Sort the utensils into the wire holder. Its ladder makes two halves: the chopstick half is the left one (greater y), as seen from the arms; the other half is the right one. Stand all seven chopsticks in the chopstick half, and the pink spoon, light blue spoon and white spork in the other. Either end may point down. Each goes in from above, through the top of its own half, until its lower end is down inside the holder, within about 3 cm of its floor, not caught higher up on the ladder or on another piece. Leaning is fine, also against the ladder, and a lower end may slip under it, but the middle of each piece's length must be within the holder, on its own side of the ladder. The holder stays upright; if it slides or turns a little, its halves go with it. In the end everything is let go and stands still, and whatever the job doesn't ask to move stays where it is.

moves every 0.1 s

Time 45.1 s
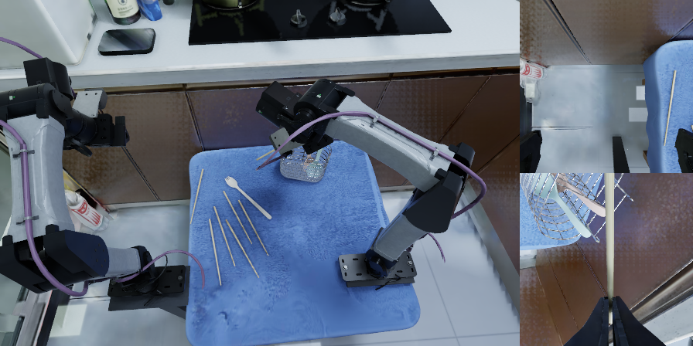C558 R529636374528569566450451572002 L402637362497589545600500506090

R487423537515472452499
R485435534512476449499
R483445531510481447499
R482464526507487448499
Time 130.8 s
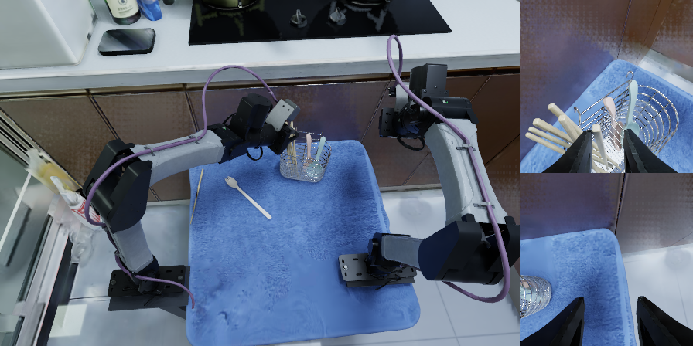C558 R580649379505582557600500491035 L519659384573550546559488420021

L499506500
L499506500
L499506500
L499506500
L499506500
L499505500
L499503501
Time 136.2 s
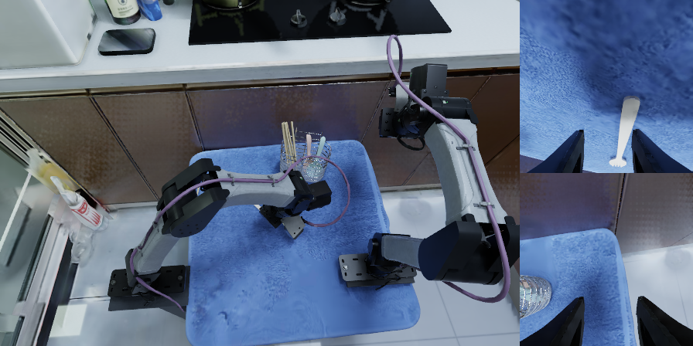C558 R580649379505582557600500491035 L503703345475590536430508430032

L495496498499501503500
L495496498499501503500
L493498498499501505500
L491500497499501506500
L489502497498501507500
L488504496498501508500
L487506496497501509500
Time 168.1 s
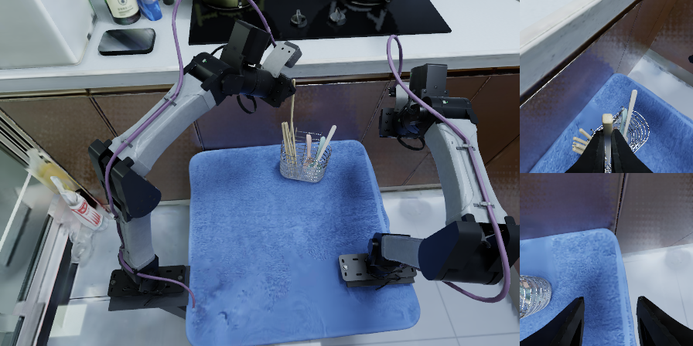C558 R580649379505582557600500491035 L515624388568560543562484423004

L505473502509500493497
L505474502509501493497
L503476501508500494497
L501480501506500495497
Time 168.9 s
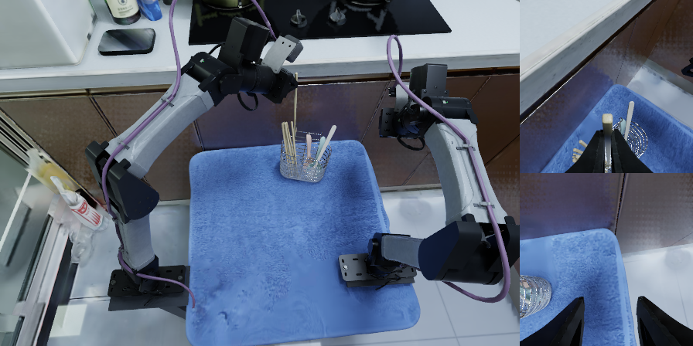C558 R580649379505582557600500491035 L516620389571554545561486422004

L501492501503500498497
L501491501503500498497
L501491501503500497497
L501499501504500497497
L501508502505501496497
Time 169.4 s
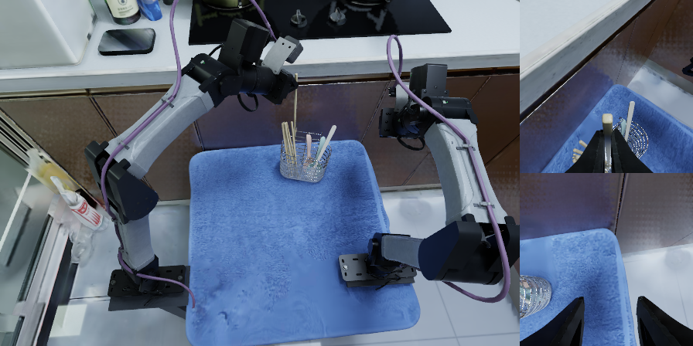C558 R580649379505582557600500491035 L516622388571554545561486422004

L502519501505501496497
L504522501506500496497
L506526501506500495497
L508529500506500494497
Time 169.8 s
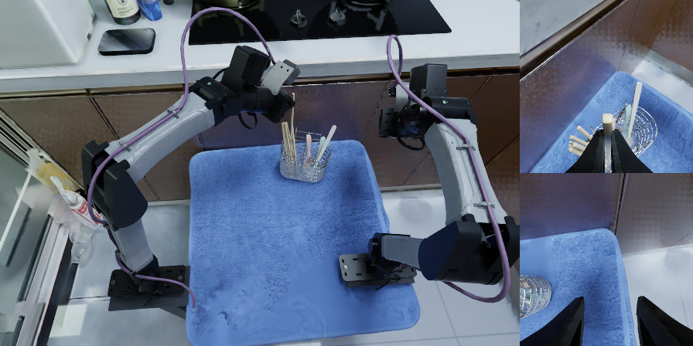C558 R580649379505582557600500491035 L515634387570556544561486422004

L509532499506500494497
L509533500507500493497
L509531501507499493497
L509528501507499493497
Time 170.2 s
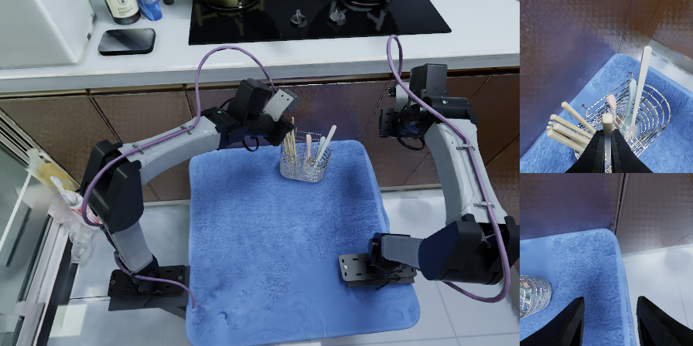C558 R580649379505582557600500491035 L516654384569558543560486421004

L509517503507499492497
L509511504506499492497
L508502506505499493518
L506497506504498494518
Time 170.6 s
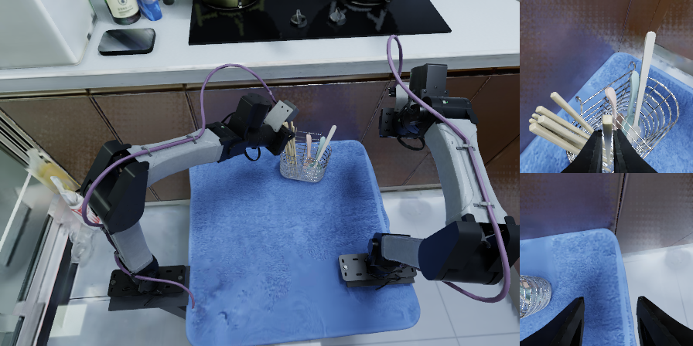C558 R580649379505582557600500491035 L517659383572553545559488420014

L505496505503499496514
L504500503501499497500
L503503502
L502503502
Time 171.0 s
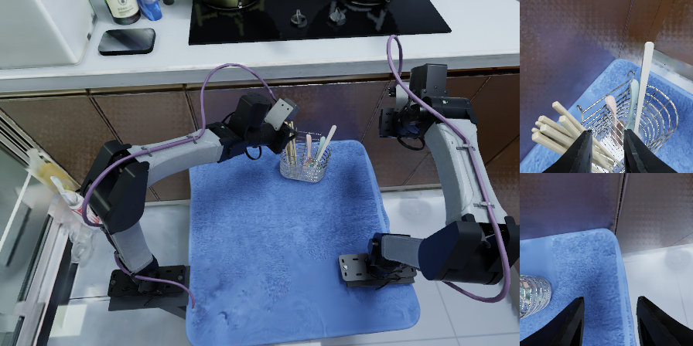C558 R580649379505582557600500491035 L518658384572551546559488420021

L502503502
L502504502
L502504502
L502504502
L502504502
L502504502
L502504502
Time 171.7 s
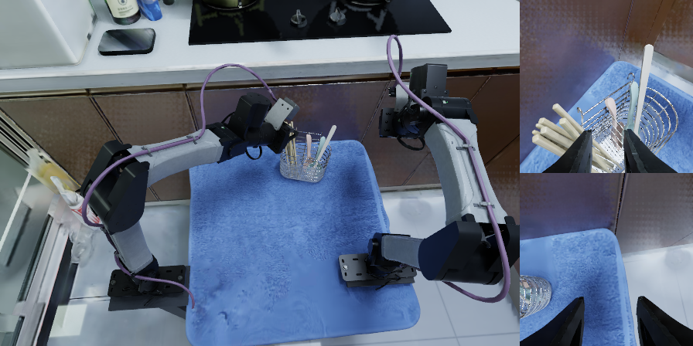C558 R580649379505582557600500491035 L518658384573550547560488421021

L501505501
L501505501
L501506500
L501506500
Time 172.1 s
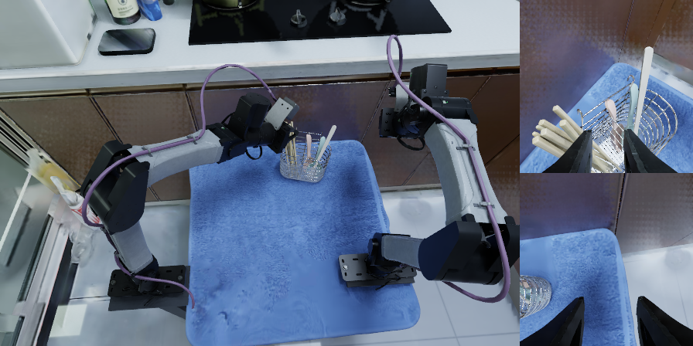C558 R580649379505582557600500491035 L518658384573549547560487421021

L500506500
L500506500
L500506500
L501505501
L501505501
L501505501
L501505501
L501504501
L501504501
L500504500
L500502500
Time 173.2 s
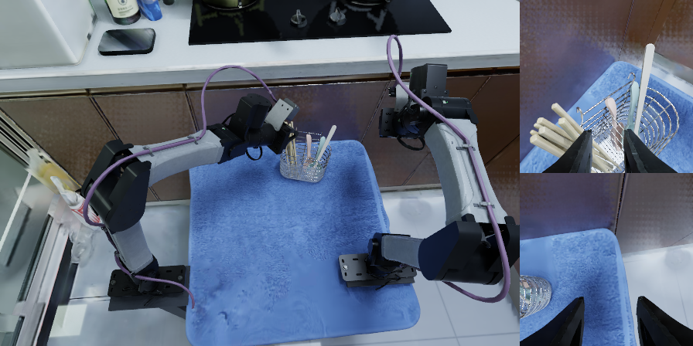C558 R580649379505582557600500491035 L518658384573550547560487421021

L500502500
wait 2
L497494498500500500516
L494485496500500500516
L482476493499497502514
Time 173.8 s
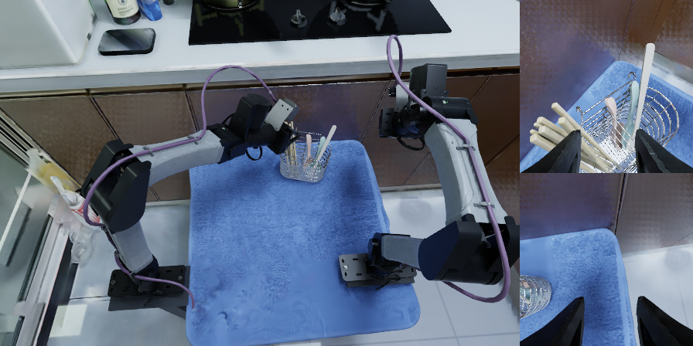C558 R580649379505582557600500491035 L518659384572551547560487421037

L470465490498495503506
L450460488497491505506
L436462486496488506500
L425478487493484509500
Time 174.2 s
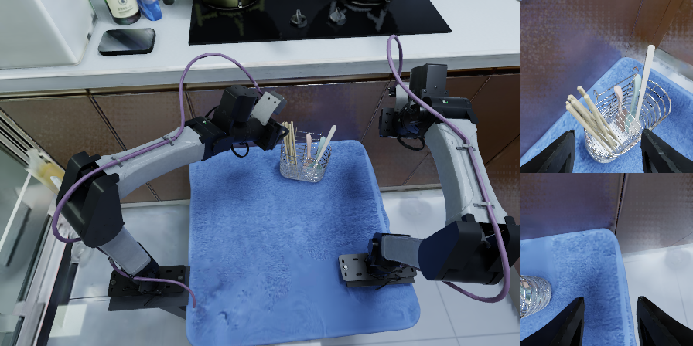C558 R580649379505582557600500491035 L506648381567553551566488426044

L421499485490483512500
L428514484489485513500
L434518484489486513500
L447514486491489510500
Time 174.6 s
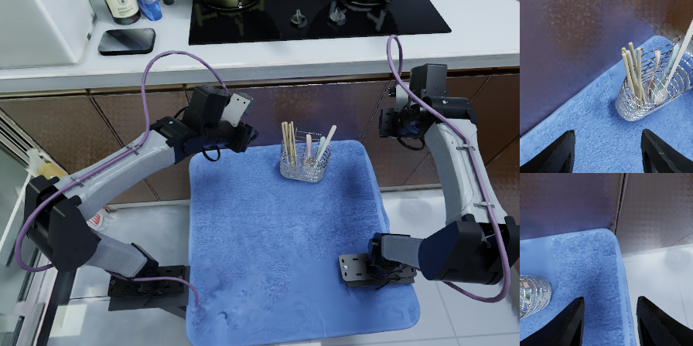C558 R580649379505582557600500491035 L486649377554564555577489438044

L457508488493491508500
L472504490496495505500
L482502492497497503500
L488500494498498502500
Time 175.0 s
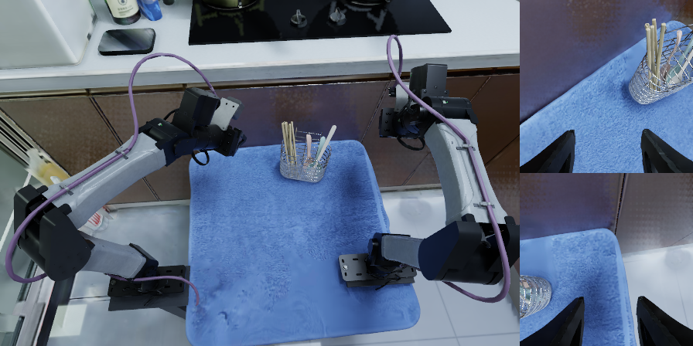C558 R580649379505582557600500491035 L479651375548568555581490442044

L491498495
L491496496
L492496496
L492496496
L492495497
L492495496
L492495496
L492495497
L492495497
L492495497
L492495497
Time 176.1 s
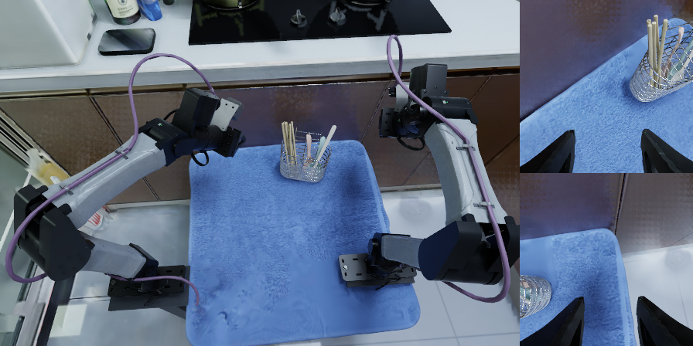C558 R580649379505582557600500491035 L479652375547569555581490442044

L492495497
L493495497
L496496498
L498498499
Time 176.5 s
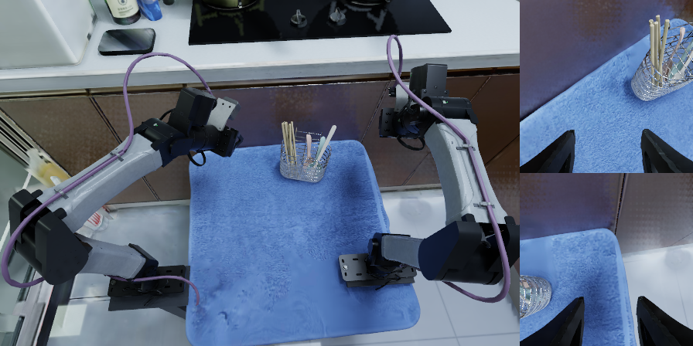C558 R580649379505582557600500491035 L477650374547569555582490443044

hold
hold
hold
hold
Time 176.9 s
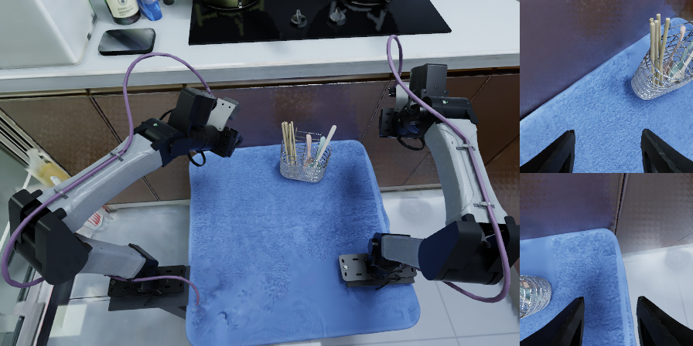C558 R580649379505582557600500491035 L477651374547569555582490443044

hold
hold
hold
hold
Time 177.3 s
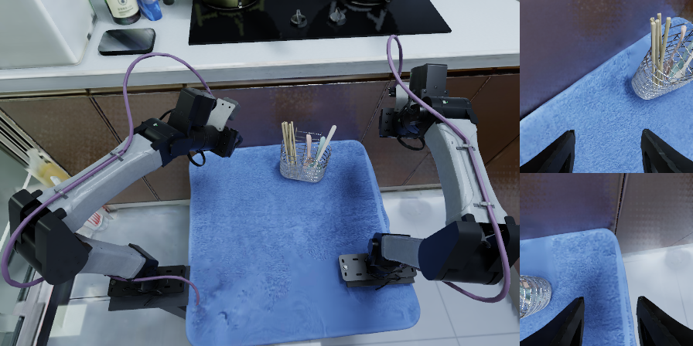C558 R580649379505582557600500491035 L477651374546569555582490443044

hold
hold
hold
hold
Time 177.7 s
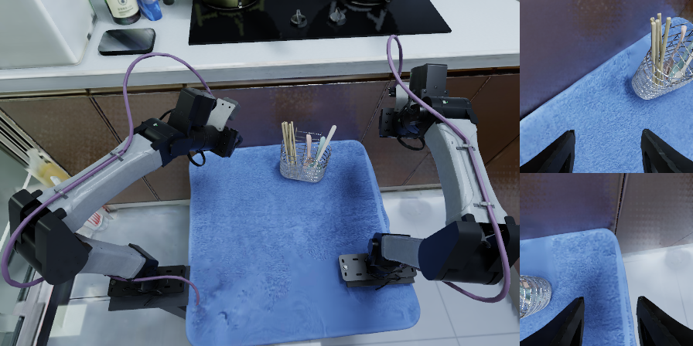C558 R580649379505582557600500491035 L477651374546569555582490443044

done
